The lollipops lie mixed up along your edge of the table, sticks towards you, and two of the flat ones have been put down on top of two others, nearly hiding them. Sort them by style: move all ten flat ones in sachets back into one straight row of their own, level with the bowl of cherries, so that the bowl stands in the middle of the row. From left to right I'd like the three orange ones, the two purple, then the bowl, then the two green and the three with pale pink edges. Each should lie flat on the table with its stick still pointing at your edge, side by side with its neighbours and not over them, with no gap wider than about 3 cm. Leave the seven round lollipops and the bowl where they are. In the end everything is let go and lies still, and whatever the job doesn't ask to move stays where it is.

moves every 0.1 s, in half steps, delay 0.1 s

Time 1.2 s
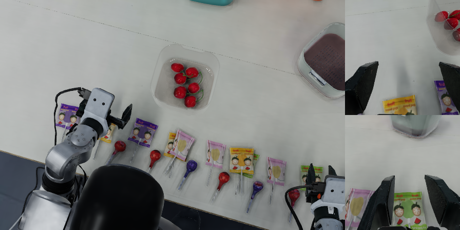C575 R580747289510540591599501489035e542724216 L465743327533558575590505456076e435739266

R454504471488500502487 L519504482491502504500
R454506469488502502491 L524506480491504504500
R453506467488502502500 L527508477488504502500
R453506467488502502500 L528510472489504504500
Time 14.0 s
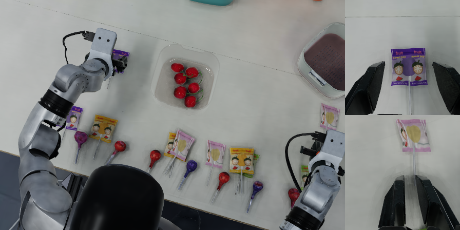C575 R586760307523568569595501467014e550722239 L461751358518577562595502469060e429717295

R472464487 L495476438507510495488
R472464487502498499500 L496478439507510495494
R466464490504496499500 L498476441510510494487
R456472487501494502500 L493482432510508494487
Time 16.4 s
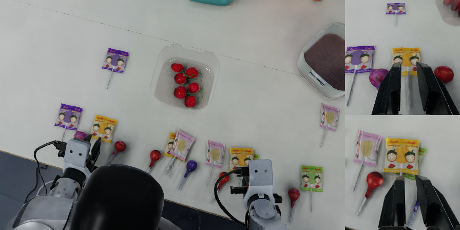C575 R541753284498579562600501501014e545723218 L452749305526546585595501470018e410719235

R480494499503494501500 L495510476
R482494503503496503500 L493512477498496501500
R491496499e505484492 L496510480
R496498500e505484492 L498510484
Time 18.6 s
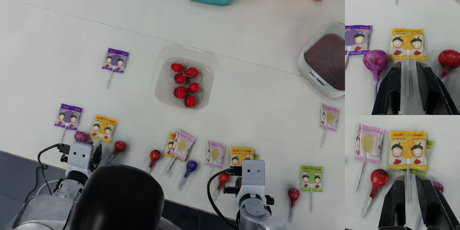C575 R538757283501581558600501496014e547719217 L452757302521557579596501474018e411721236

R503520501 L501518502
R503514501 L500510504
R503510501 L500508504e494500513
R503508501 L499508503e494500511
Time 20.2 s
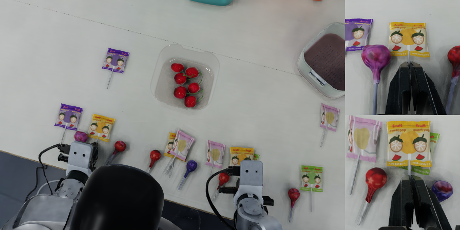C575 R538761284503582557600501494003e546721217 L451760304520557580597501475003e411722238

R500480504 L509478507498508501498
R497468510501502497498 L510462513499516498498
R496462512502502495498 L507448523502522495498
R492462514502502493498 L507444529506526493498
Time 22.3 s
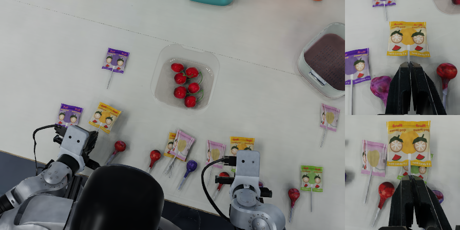C575 R536752288508580559600496491003e551717224 L453751308537557573589499455003e403715246

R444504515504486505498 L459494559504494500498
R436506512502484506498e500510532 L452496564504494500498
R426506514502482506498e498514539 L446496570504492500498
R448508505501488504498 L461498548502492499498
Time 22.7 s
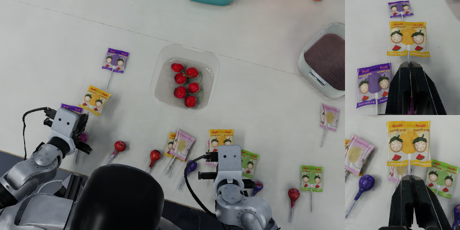C575 R524751292498577564600501502003e550721230 L445750320535555575590501457003e402714251

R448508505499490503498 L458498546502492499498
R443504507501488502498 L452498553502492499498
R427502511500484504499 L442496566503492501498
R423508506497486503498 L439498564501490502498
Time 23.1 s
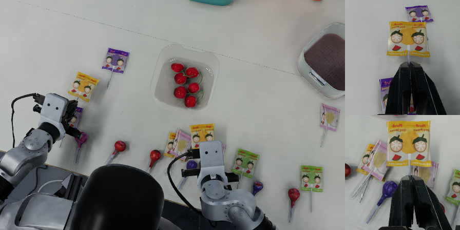C575 R515751295493575565600502509003e549724236 L439750327533555576591502459003e402714255

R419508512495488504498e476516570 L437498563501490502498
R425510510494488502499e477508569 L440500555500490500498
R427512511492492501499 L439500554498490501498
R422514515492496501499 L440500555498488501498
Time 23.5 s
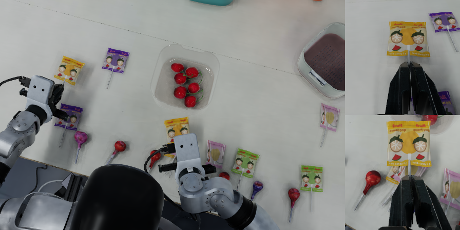C575 R500750298486575565598504517003e544727249 L429750339529556578593502463003e402714262

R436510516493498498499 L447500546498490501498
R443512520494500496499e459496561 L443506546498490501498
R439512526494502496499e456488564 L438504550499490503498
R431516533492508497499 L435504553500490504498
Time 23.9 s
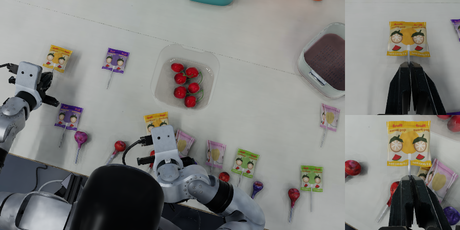C575 R488751302484577562598505519002e535729260 L421751347527557578595500468003e404714268

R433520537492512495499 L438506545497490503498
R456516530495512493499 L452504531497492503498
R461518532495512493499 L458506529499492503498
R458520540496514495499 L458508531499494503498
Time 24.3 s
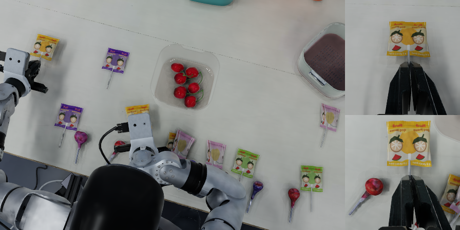C575 R478754308489580559599503513002e526727271 L413753354523559578596500472003e407714275

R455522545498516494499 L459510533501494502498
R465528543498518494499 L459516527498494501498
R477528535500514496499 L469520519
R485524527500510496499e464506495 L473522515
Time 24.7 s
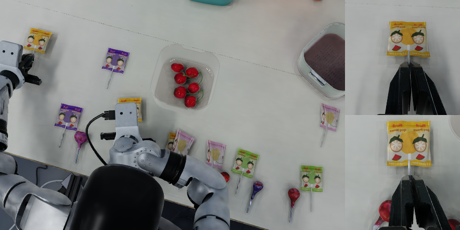C575 R471758313496582556600502505002e517725274 L408755359521559578597500474003e410715281

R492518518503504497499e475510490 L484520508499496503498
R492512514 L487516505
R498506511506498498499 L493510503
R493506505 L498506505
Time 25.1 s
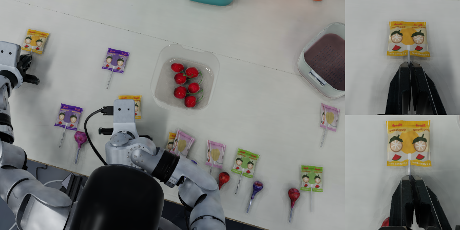C575 R470763317500583556600500500002e513727273 L405759361519560578597500476003e414715286

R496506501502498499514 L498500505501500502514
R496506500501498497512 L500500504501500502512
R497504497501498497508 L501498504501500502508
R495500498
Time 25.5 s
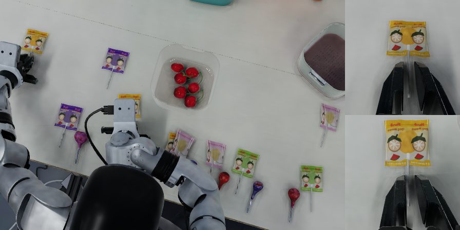C575 R470763318500582557600500500013e512727273 L405760361519560578597500476014e415716287

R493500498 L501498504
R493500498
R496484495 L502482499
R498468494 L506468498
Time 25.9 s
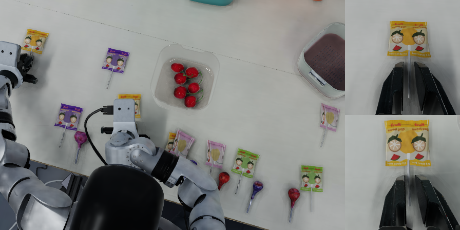C575 R470763318500582557600500500013e513727273 L405760361518560578597501476014e415715286

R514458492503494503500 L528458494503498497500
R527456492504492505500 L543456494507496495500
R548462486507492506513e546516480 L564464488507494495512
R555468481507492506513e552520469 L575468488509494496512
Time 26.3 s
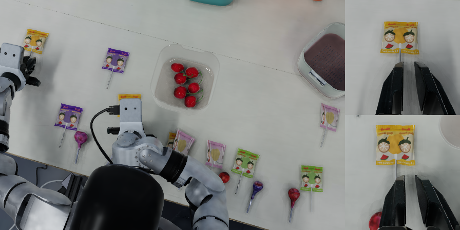C575 R475759316500582557600500501016e517727272 L409756358516561578597502478016e410716280

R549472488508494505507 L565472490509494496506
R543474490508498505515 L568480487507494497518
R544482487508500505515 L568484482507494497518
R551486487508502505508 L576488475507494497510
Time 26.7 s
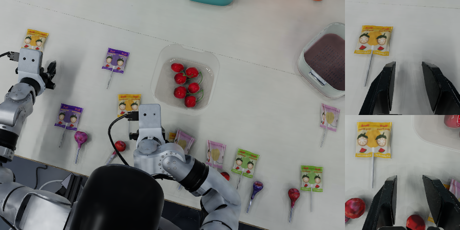C575 R485756313497581559600502502035e526730267 L421754355514558580598503481037e409718275

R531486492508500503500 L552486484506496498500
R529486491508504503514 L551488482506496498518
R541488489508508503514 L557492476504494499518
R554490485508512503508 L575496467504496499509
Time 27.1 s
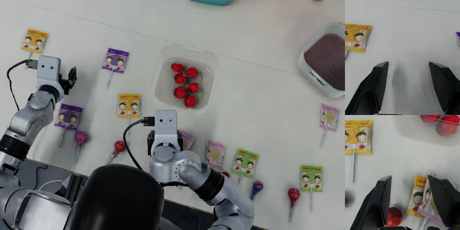C575 R494756310498579561600503499049e532730262 L431753351512556582599503484055e410722272

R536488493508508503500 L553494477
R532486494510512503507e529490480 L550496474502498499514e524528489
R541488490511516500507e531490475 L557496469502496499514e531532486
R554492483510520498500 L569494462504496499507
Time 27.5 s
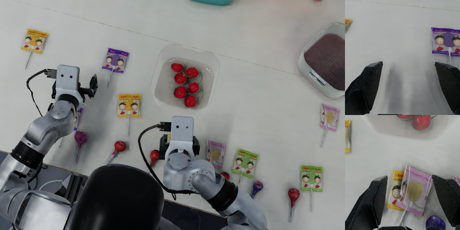C575 R502755307503578563600503491057e538730256 L442754346511556582599502486069e414727271

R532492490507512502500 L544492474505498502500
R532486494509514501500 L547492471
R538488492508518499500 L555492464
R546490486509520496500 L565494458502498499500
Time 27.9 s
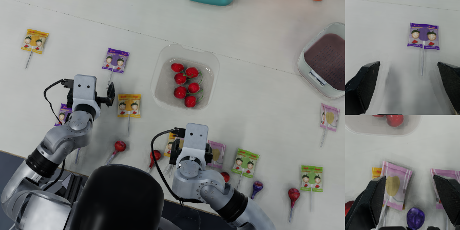C575 R510756304509577563598503482059e543729250 L452753340510555583599502487073e420732269

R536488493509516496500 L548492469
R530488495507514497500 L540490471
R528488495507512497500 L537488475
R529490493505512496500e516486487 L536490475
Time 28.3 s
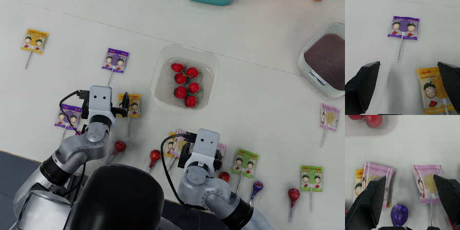C575 R515755302515575564596503474059e544728246 L459753335508555583599502489073e424735267

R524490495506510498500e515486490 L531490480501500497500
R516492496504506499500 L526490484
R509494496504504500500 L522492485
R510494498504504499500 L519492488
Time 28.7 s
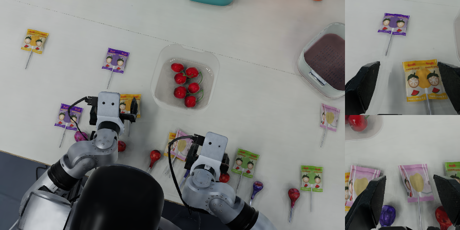C575 R520755300521574563595501467059e547726243 L465752331508555583599501489073e428737266

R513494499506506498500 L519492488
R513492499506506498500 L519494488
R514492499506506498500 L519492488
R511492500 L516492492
